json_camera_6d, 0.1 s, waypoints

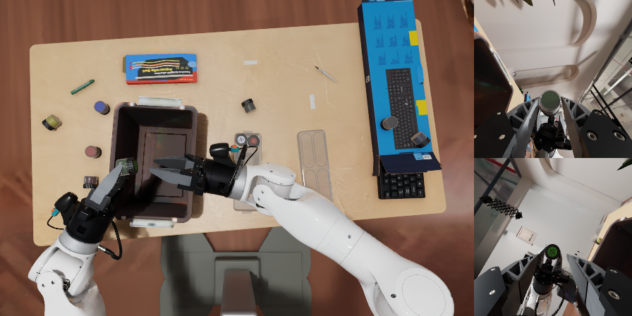R -165 23 616, -97 -20 -16, -8 -37 92, 49. L -232 22 609, 51 -86 -6, 4 9 -99, 33. Camera 875, 1 -9 -100
{"right": {"position": [-0.165, 0.023, 0.616], "rotation": [0.249, -0.905, -0.345, -0.076, -0.374, 0.924], "gripper": 0.049}, "left": {"position": [-0.232, 0.022, 0.609], "rotation": [-0.861, -0.501, -0.082, 0.042, 0.091, -0.995], "gripper": 0.033}}

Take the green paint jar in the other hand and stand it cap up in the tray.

{"right": {"position": [-0.164, 0.023, 0.617], "rotation": [0.253, -0.905, -0.341, -0.082, -0.371, 0.925], "gripper": 0.050}, "left": {"position": [-0.229, 0.023, 0.609], "rotation": [-0.858, -0.506, -0.083, 0.043, 0.090, -0.995], "gripper": 0.000}}
